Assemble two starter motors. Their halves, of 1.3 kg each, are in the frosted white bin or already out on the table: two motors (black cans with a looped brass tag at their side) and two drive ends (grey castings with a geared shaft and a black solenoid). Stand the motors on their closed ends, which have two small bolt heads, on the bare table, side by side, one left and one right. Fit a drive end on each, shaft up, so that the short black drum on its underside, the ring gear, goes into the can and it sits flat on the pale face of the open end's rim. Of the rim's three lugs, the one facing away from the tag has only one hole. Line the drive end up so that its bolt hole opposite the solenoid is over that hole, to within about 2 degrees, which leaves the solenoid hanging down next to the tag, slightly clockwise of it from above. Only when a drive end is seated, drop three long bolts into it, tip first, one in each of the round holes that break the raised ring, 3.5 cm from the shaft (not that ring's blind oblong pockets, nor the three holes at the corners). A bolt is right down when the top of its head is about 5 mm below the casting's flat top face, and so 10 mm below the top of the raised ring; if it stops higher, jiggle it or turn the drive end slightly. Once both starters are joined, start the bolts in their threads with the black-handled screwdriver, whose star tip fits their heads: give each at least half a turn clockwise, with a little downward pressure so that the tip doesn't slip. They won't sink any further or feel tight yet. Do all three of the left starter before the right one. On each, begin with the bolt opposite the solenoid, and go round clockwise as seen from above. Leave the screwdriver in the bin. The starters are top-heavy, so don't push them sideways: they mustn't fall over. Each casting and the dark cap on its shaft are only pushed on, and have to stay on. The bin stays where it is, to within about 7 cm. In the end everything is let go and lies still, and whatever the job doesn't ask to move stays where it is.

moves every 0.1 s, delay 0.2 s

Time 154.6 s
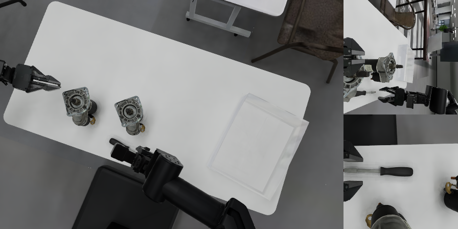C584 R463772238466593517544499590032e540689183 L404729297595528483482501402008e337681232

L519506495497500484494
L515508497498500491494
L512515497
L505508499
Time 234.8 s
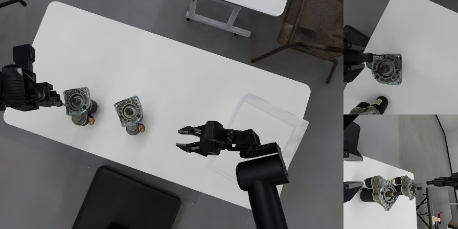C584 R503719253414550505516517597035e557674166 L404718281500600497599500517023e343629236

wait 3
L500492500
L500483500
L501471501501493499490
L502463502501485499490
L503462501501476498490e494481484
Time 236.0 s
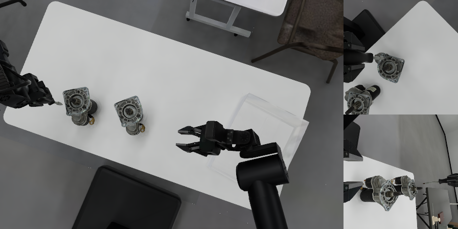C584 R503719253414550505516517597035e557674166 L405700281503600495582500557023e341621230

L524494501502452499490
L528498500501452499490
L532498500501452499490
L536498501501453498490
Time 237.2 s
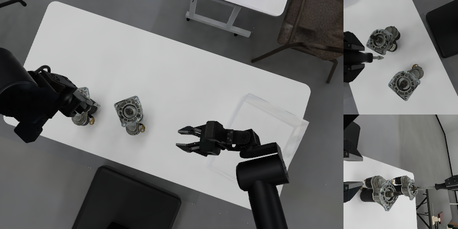C584 R503719253414550505516517597035e557674166 L437698279512599508421504562023e378607236

L530498513492424501490e529493493
L526501508491427501490e528496495
L522502502493432502490e529498495
L521502497495439502490
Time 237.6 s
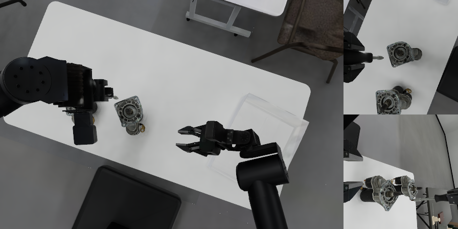C584 R503719253414550505516517597035e557674166 L451696285508599511402509484023e388604233

L518506494497443502490
L513509497498448503490e531517507
L508516499499456502490e520528518
L508525497498459499490
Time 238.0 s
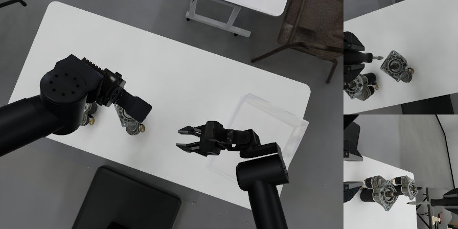C584 R503719253414550505516517597035e557674166 L458698286497600507451505413023e402605232

L506528496498470499490
L504527499499477499490e509532518
L502520499499486500490e501528517
L504516496497493499490
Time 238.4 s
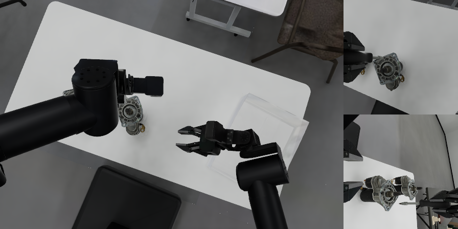C584 R503719253414550505516517597035e557674166 L459707286493600505503505400023e409616237

L504506498499497499490
hold
L502498499
L501498499
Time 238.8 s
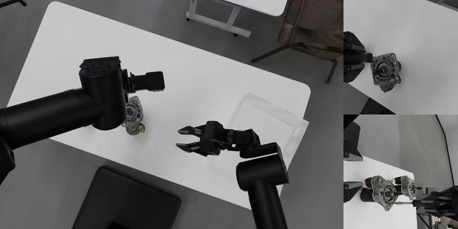C584 R503719253414550505516517597035e557674166 L459712285493600503513504401023e410623241

L501498499
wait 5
L501504500500500501490
L502509500500500502490
L502513500
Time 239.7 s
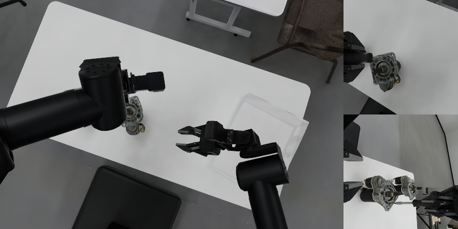C584 R503719253414550505516517597035e557674166 L460712285493600503513504401023e410623241

L500513500e500515507
L499509501e498512507
L501507498
L501505500
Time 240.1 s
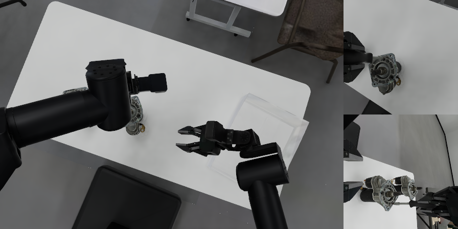C584 R503719253414550505516517597035e557674166 L460715286491600503513504401023e412626242

L502505500
L502505499
L501504498
L500503499499505500490
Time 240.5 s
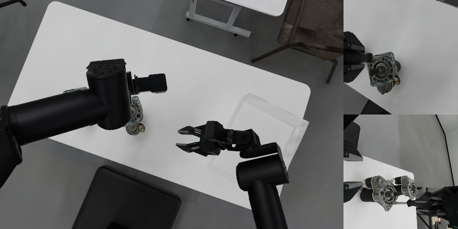C584 R503719253414550505516517597035e557674166 L460717285492600503514504401023e411628243

L498502499499509500490e490503505
L497501499500515501490e486501506
L498502499500518500490
L499502499500520500490
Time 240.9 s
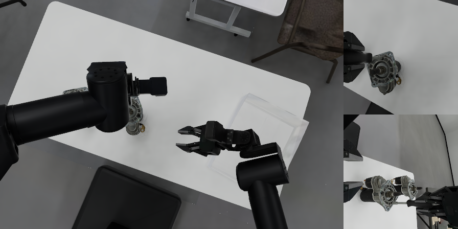C584 R503719253414550505516517597035e557674166 L460717285492600504504504400023e409627244

L499500500500520500490
L499501499500520501490
L498501498500520501490e483502505
L497501498501520500490e479503507
